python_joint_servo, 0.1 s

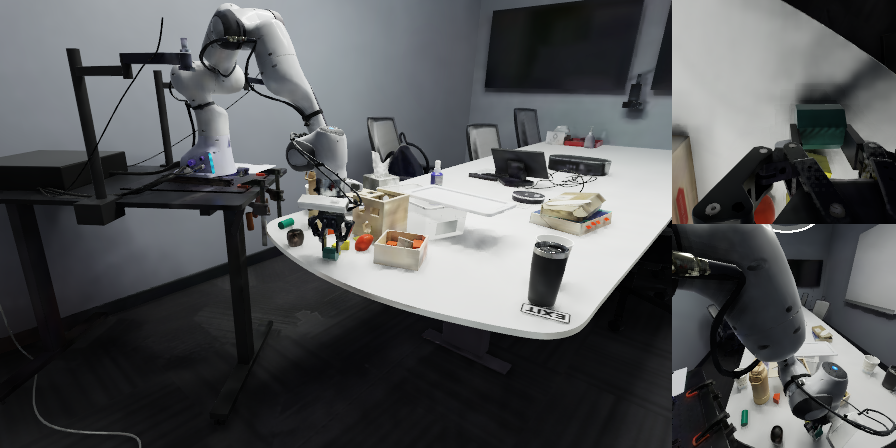R joints -45 52 7 -109 -15 160 -103, 472 -342 38, -1 2 -100, -97 24 1, 40. Camera 612 -1441 490, -11 94 -32, 99 11 0
arm.servo_j([-0.779, 0.910, 0.124, -1.908, -0.260, 2.791, -1.803])
arm.gripper.move(0.040)

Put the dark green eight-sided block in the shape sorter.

arm.servo_j([-0.773, 0.935, 0.115, -1.886, -0.261, 2.810, -1.795])
arm.gripper.move(0.000)
